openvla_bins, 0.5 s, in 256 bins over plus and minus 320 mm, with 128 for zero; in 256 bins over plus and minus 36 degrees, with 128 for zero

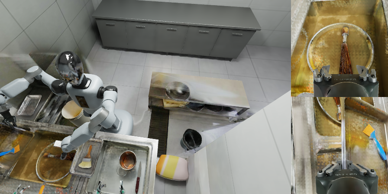R -1149 285 1219, 15 91 38, -22 40 -89, 13. L -667 462 1132, -53 51 68, 5 -78 62, 75. Camera 1266, 0 -54 -84

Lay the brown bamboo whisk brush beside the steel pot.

128 128 128 128 128 128 0 95 145 163 127 130 129 188
